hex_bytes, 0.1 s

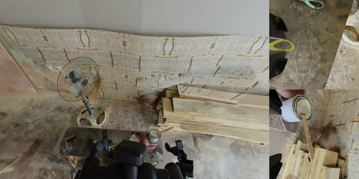R 344 1226 456, -15 58 80, 98 -2 19, 82. L -301 1389 506, -12 91 40, 96 0 28, 27. Camera 1443, 0 73 69, 100 0 0

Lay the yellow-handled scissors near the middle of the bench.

8008008008008008000007F28568017F17FE814FFF
